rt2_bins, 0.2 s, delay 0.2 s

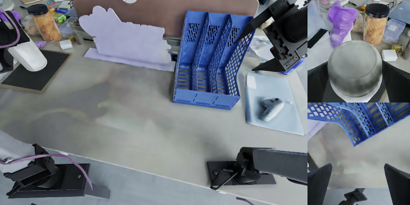R 245 -272 300, 56 9 -82, -63 -60 -49, 87. L 468 520 222, 92 40 -2, 40 -92 0, 82. Camera -85 -5 555, 56 -3 -83, -3 -100 2

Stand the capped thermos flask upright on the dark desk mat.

0 128 128 128 128 128 128 0 128 129 128 128 128 129 136
